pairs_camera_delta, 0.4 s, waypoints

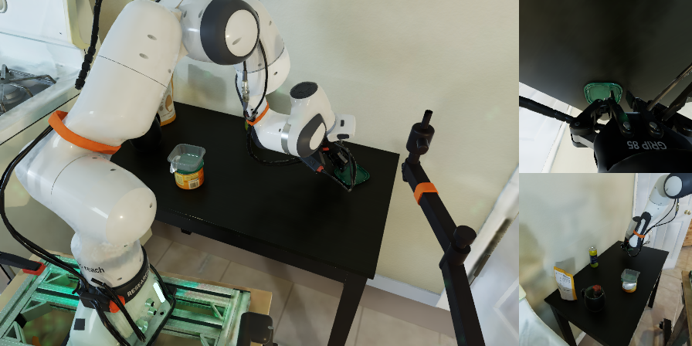R 244 -23 1192, 39 53 76, -50 -57 65, 33. Camera 792, 1 -75 -66

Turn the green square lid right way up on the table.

position x=+6 y=+2 z=+9 rotation rx=+0.8 ry=+0.1 rz=-0.5 grip=-1
